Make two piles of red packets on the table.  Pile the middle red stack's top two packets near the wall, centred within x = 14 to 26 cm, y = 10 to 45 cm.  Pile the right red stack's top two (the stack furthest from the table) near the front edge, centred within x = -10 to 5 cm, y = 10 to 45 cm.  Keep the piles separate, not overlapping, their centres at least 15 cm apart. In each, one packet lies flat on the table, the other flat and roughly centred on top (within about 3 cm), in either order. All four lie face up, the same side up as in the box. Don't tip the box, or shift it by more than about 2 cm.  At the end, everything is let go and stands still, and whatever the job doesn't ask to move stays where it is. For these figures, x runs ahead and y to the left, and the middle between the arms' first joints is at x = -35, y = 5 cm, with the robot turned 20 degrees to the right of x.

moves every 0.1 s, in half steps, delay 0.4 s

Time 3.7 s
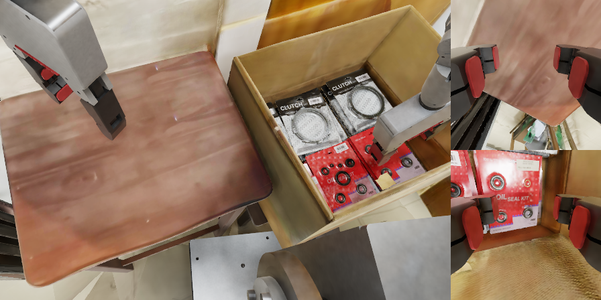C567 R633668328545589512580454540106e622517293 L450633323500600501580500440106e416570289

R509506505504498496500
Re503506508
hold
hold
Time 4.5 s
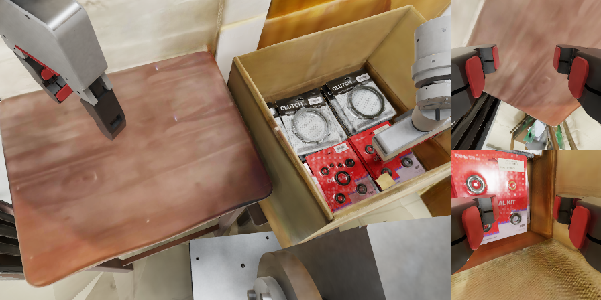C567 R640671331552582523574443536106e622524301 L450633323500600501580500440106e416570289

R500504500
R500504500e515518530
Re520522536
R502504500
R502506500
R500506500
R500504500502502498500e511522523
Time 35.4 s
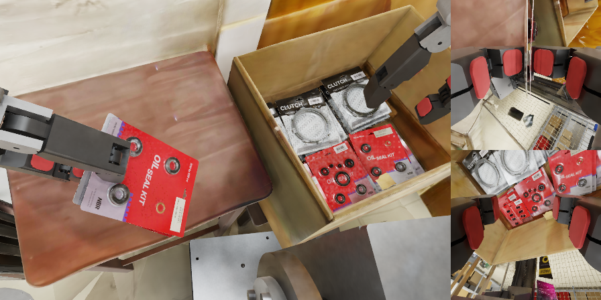C567 R600625328483597481598516494106e677512309 L474610285571571498570430485002e396588251

R502570478502492516500 L480572502499498510499
R500572480500498520500e563526509 L472570501499500512499e501512472
R500572480498502522500e567534511 L472552503501500512500e491494471
R502570480496502522500 L470536501501500512500
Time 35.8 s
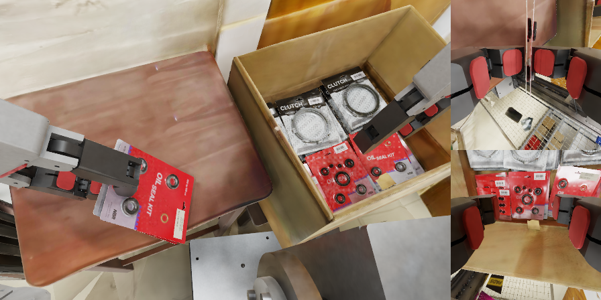C567 R601641319489599487591515539106e675512309 L474631285569572496572431495002e399600245

R502562484494502519500 L474516501501498512540
R500554486494502517500 L480504502500498514540
R499538490496502514500 L474498501500500518540e476450495
R499524494497502510500 L465494504502500520540e472440495
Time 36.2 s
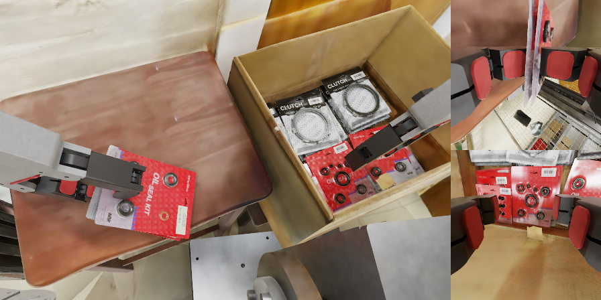C567 R602657315475596486587529540106e688519312 L469643286563577496577437493000e400603241

R500512496 L459488504500498520540
L462482502500498516531
L464456502501498512540
L470430503501500508512
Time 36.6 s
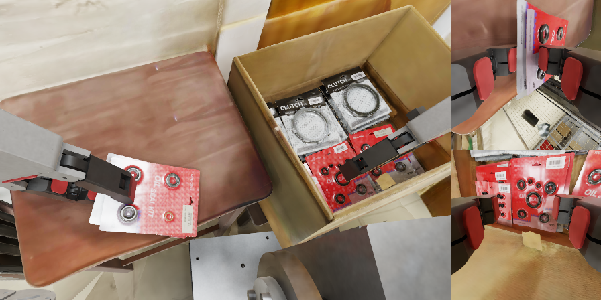C567 R602667312464592483584540538106e699529315 L464644286554584497584446493052e397596241

L475426503
L481428504502500504500
L492460501
L498490502
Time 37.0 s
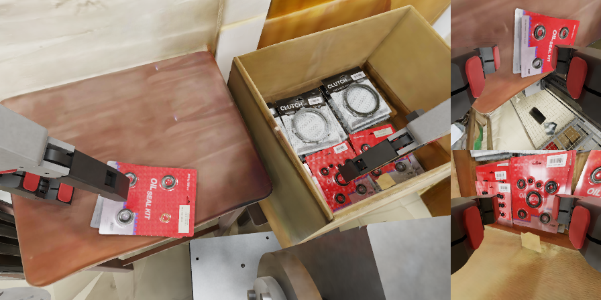C567 R602668311463591482583541537106e700531315 L455638286544590497590456494106e392583241

hold
hold
hold
L520494504502504498482
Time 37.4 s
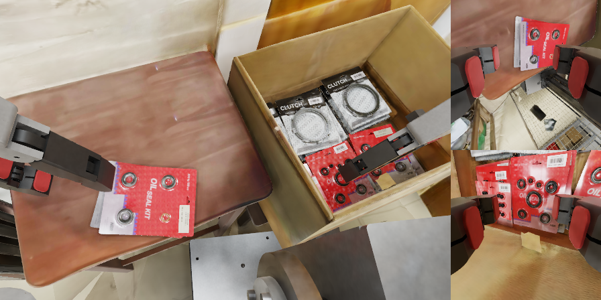C567 R602668311463591482583541537106e700531315 L452626287541591498591459493106e390569241

L537488508504508498482
L574476520508516499484
L606468528512524499487
L635458535518530498492
L653456535518534498481
L665454538520538498481
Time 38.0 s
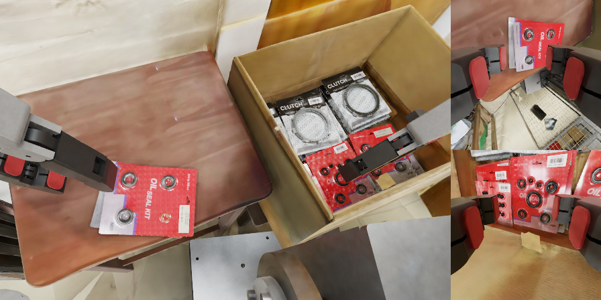C567 R602668311463591482583541537106e700531315 L458625288542591497590458488070e391568245

L673456539522542498486
L669460537522542498495e686512670
L663464532520540498481
L644474526518538498476
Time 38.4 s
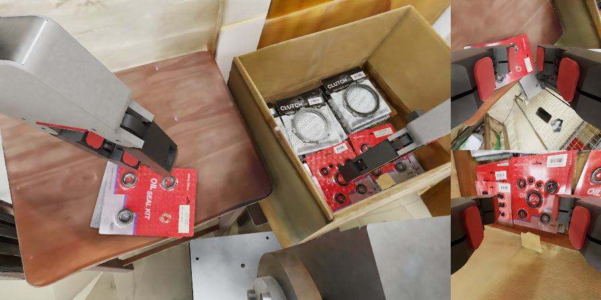C567 R602668311463591482583541537106e700531315 L488617294543590498584460463034e403565272

L626484522516534498481
L603502517516532498500
L589516512518532498500
L580538509516532498500
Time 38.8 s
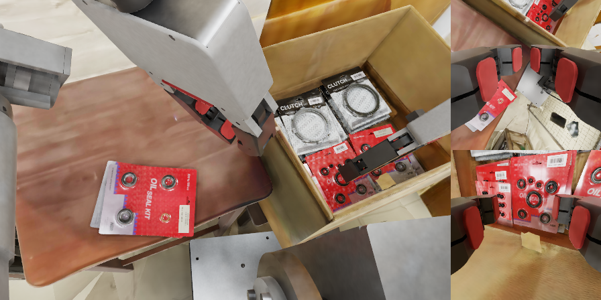C567 R602668311463591482583541537106e700531315 L523608302543590500567467434012e438566302

L576552508516532498500
L568560506512524499500
L562564503508516499500
L558590500504508498500
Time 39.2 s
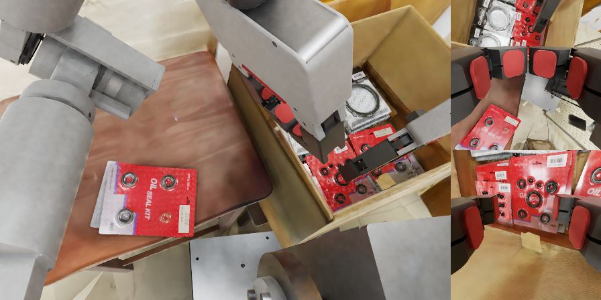C567 R602668311463591482583541537106e700531315 L545610306545590500548476416000e461569308

L557612498
L555628496e498584478
L551642496e495590469
L536614498
